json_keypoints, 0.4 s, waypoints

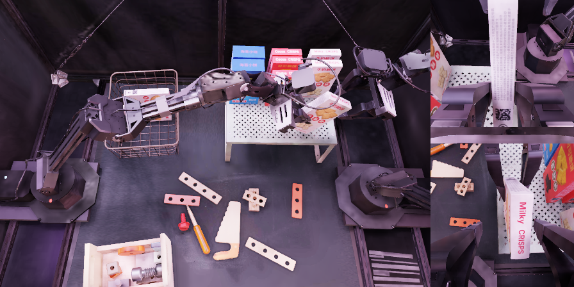R 130 -290 328, 0 65 -76, 100 1 1, 57. L 144 -230 257, 2 -84 -54, -100 -3 1, 20. Camera -293 8 957, 44 0 -90, 2 -100 1
{"right": {"points": [130.1, -368.0, 419.5, 91.7, -290.7, 327.8, 168.2, -290.0, 328.3]}, "left": {"points": [141.0, -128.5, 321.3, 123.3, -230.2, 256.9, 163.8, -229.0, 256.6]}}

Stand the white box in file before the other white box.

{"right": {"points": [130.7, -368.0, 419.7, 92.1, -290.8, 327.8, 169.1, -290.1, 328.4]}, "left": {"points": [135.2, -128.0, 331.7, 127.0, -230.8, 269.5, 147.0, -230.5, 269.5]}}
